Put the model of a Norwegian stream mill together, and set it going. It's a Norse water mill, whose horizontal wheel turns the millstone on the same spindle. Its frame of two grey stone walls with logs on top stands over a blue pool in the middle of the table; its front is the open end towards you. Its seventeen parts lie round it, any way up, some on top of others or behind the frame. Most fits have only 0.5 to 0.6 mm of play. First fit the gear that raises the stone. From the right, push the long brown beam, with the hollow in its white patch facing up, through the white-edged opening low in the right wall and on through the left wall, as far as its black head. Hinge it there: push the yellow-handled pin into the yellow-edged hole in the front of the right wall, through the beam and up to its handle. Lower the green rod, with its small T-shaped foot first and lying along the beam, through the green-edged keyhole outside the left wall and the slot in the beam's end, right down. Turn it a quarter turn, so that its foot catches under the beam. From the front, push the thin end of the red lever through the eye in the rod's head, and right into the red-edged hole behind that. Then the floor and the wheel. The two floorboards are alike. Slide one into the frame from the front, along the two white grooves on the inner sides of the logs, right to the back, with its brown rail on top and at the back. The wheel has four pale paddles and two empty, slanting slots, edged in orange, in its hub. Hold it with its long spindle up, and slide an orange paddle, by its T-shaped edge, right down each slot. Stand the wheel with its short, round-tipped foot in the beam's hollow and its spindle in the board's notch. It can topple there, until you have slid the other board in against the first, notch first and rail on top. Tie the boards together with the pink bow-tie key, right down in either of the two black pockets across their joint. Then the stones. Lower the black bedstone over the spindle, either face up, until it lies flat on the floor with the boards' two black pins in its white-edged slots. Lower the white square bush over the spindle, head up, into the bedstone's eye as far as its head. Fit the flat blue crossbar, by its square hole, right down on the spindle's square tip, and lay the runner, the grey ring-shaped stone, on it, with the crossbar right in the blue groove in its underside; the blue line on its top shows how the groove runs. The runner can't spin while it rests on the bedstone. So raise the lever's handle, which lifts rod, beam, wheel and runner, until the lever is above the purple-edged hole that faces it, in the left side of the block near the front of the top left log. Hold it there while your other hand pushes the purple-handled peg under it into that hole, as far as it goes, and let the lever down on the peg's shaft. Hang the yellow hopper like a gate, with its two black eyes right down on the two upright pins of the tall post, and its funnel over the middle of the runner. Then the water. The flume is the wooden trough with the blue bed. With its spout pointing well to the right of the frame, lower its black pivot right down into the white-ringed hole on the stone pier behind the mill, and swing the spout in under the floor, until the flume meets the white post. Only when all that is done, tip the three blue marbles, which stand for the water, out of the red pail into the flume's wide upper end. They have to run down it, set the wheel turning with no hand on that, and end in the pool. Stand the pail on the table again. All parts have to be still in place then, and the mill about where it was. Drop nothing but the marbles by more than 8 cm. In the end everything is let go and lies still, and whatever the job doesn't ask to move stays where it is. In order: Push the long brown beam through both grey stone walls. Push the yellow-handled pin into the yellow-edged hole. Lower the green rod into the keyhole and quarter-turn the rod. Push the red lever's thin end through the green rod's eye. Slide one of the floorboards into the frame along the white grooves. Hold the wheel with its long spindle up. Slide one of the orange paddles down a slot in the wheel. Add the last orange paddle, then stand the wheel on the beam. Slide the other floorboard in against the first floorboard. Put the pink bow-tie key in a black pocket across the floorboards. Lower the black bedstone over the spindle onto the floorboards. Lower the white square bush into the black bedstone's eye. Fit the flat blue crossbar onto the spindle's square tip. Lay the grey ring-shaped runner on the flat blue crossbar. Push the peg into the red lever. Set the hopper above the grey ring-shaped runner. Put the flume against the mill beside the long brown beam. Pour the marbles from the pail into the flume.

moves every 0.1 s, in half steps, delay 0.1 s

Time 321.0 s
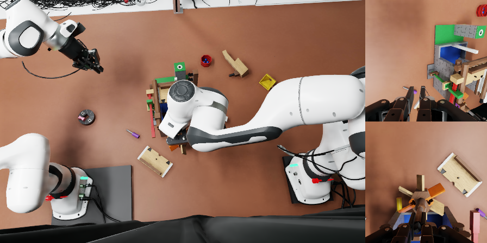C569 R496740328498600498401498485013e605627304 L411727391552584483586450512015e320643298

R481510565
R479512571
R479512575
R477512577
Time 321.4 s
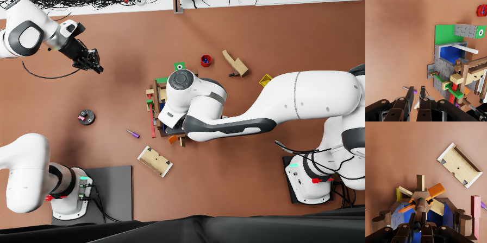C569 R494739337498600498401498485013e603629306 L411727391552584483586450512015e320643298

R479514575
R478518573501500496490
R477524567
R477528564
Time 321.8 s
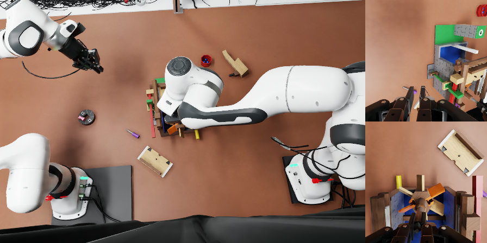C569 R493740347499600498401498485013e599631308 L411727391552584483586450512015e320643298

R477530560
R480530557
R481528551
R482526546
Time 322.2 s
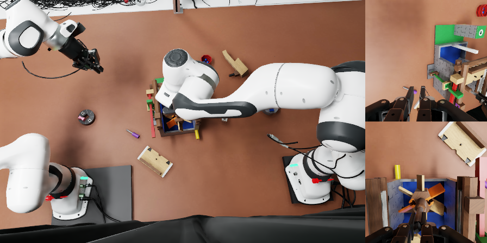C569 R492743356499600498401499485013e594633310 L411727391552584483586450512015e320643298

R483520542
R484516540
R485512536
R485510531
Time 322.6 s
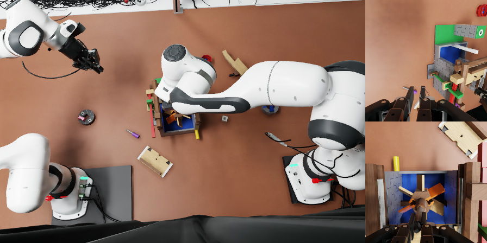C569 R491744361500600498401499485013e591635311 L411727391552584483586450512015e320643298

R486510527
R487510525
R488510524
R490510525
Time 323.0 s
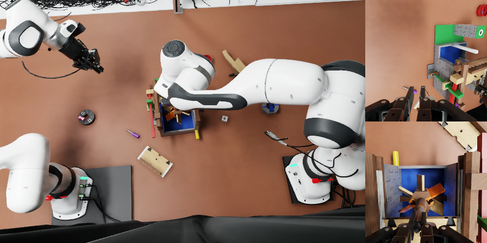C569 R490744365500600498401499485013e590637312 L411727391552584483586450512015e320643298

R491512520
R490512515
R490512510
R491512506
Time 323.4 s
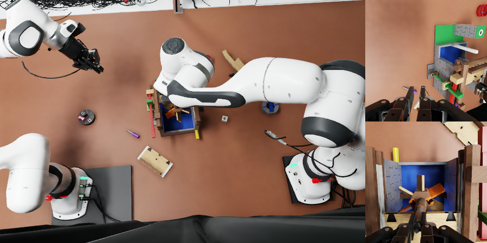C569 R489744367500600498401499485013e589637313 L411727391552584483586450512015e320643298

R492510504
R492510504
R494510505
R497508505
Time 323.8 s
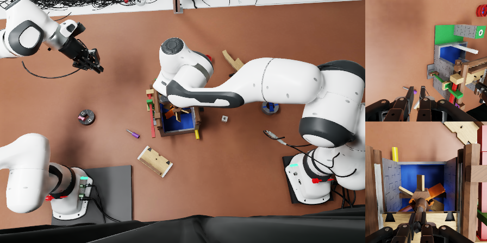C569 R489745367500600498401500485013e588638313 L411727392552584483586450512015e320643298

R498504503
hold
hold
R502496501
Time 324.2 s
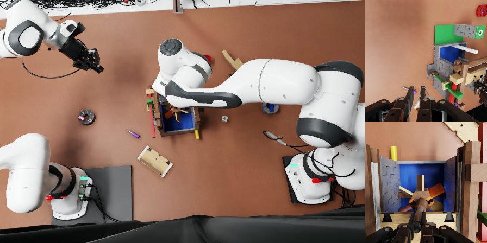C569 R488746368500600498401500485013e587639313 L411727392552584483586450512015e319644298

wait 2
R502500501
R502504501
R502506501
R502510501
R502512501
R502514501
R502516501
R502516501
R500514500
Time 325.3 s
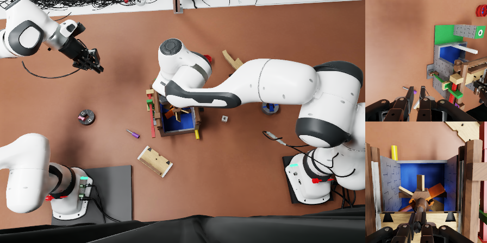C569 R489747368501600498401501485013e587639314 L411727392552584483586450512015e319644298

R499510502499500502490
R498508503
R499508504496500502490
R498508503
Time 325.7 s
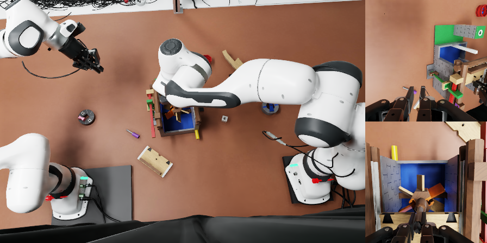C569 R489747368501600497401500485013e587639314 L411727392552584483586450512015e319644298

R498506503
R498506503
R499506502
R499506502
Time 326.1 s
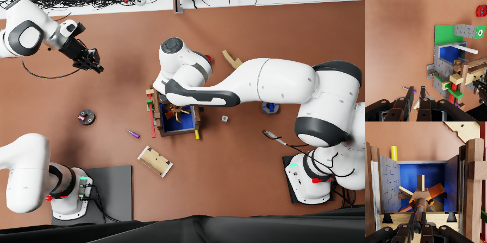C569 R489748368500600496401500485013e587639314 L411727392552584483586450512015e319644298

R499506502
R499506502
R499504502
R499504502
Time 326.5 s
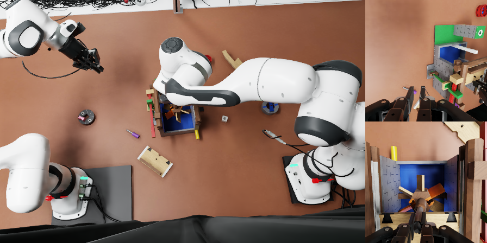C569 R489748368500600496401499485013e587639314 L411727392552584483586450512015e319644298

R499504502
R499504502
R499504502
R499504502
R499504502
R497504500
R497504500
R497504500
R497504500
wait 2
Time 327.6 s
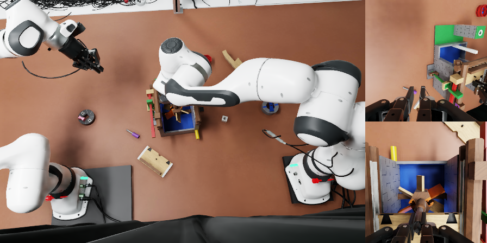C569 R489748368500600496401500485013e586640314 L411727392552584483586450512015e319644298

hold
R499500502503500500518
R499500502503500500518
R499500502503500500517
R501498498502500501508
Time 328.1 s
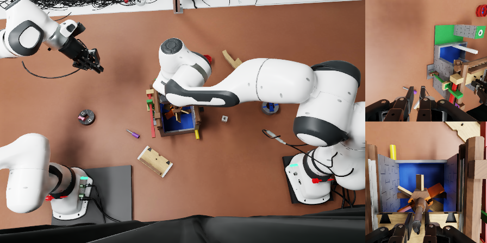C569 R488749369500600496401499485027e586640314 L411727392552584483586450512015e319644298

R502492497
R503490495
R506490495
R506490495
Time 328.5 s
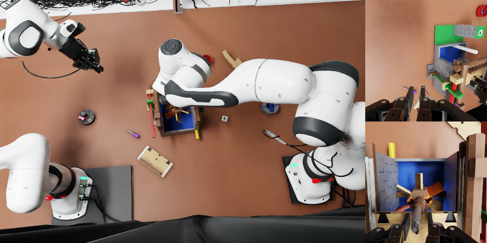C569 R488749369500600497401499485031e586640314 L411727392552584483586450512015e319644298

R506492492
R507494493
R507496493
R509480494
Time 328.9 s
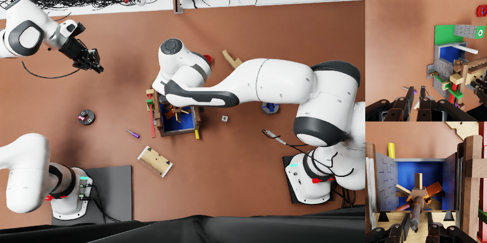C569 R487748369499600497401499484031e586640314 L411727392552584483586450512015e319644298

R510464497
R507442497500504497500
R510426497498506496500
R505416493498522496500
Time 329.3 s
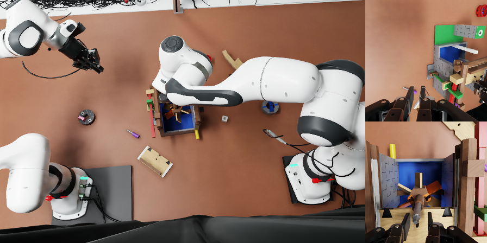C569 R488743369498600498401498485031e588638314 L411727392552584483586450512015e319644298

R498410489498536496500
R490422473498548496500
R482434456497552493500
R475458441497554493500
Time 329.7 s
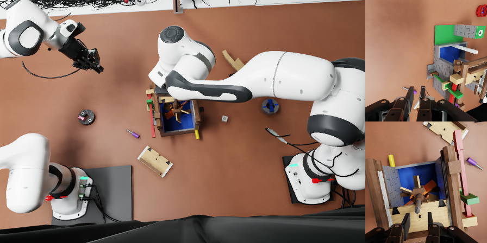C569 R487731366498600497400498503031e592635313 L411727392552584483586450512015e319644298

R470478432500554493500
R469496429500556493500
R469506429500556493500
R470514432500556493500
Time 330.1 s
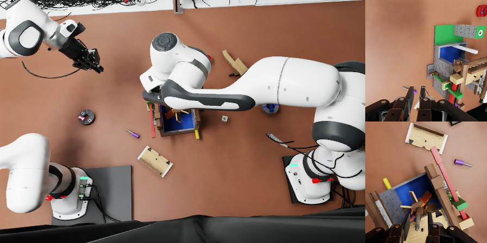C569 R482726355498600497405499531031e593634310 L411727392552584483586450512015e319644298

R468520434500556493500
R466528437500556493500
R463534437502556494500
R461540438501556496500
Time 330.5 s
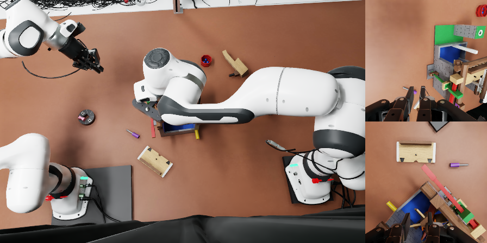C569 R479728343499600497418500557031e591635306 L411727392552584483586450512015e319644298

R455542439502556497500
R451544441501556498500
R448548441501556498500
R447552440500556500500
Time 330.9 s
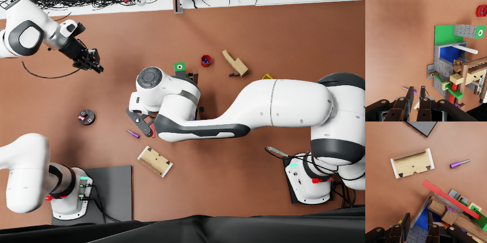C569 R476733332500600498437502578031e589637303 L411727392552584483586450512015e319644298

R447554440500556500500
R447558440499556502500
R447560440499556502500
R447564443500558503500
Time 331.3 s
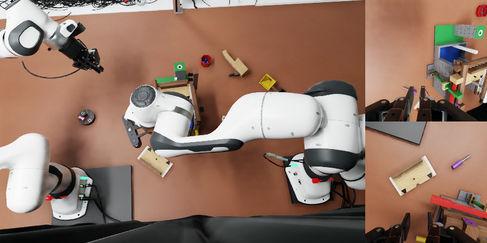C569 R471740322501600498462502592031e585640299 L411727392552584483586450512015e319644298

R450568445502558501500
R451572448500558500500
R451574451500556500500
R452578457500556500500
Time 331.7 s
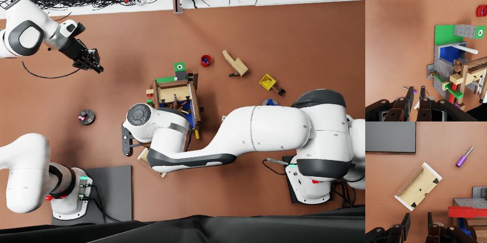C569 R468748312500600498490502600031e580644295 L411727392552584483586450512015e319644298

R454580461502556501500
R457586464502556501500
R459588468502556501500
R464566482502540501500
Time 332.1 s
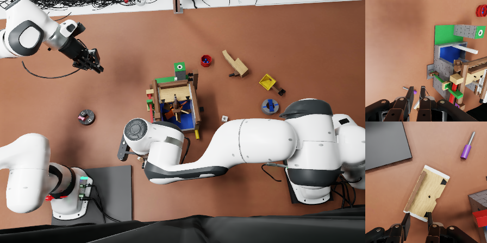C569 R464759305500600498519502598031e576649291 L411727392552584483586450512015e319644298

R468564490502536501500
R470558494500536500500
R473558493499534502500
R473548496499526502500
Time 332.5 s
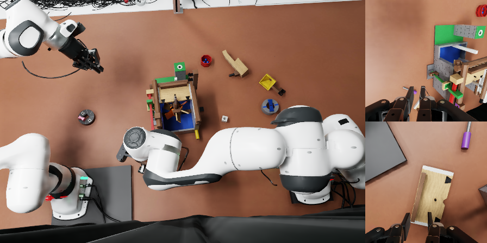C569 R462767302500600499538501593031e572654289 L411727392552584483586450512015e319644298

R477544498502522501500
R478540499502520501500
R478538499502518501500
R481538499500516503500
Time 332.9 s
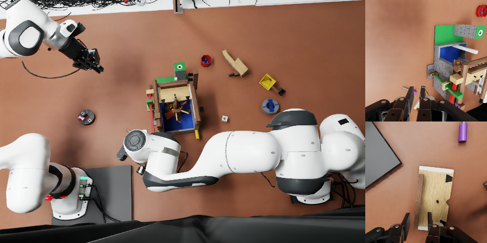C569 R462772302500600499548501588031e570656288 L411727392552584483586450512015e319644298

R481538499499514502500
R483536500500514500500
R484536501500514500500
R482532502502512501500
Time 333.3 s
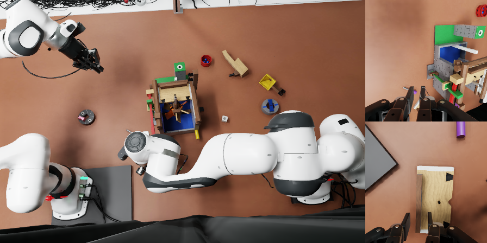C569 R462775301500600499554501584031e569658287 L411727392552584483586450512015e319644298

R482526502502508501500
R482522502
R483518500
R483516500
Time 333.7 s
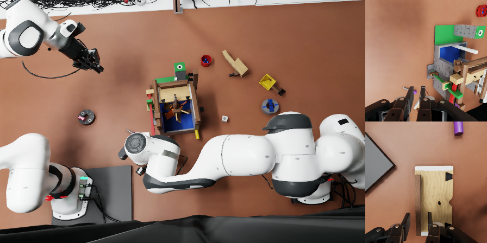C569 R461776301500600499557501582031e569659287 L411727392552584483586450512015e319644298

R484516501
R484516501
R486516502
R490512500
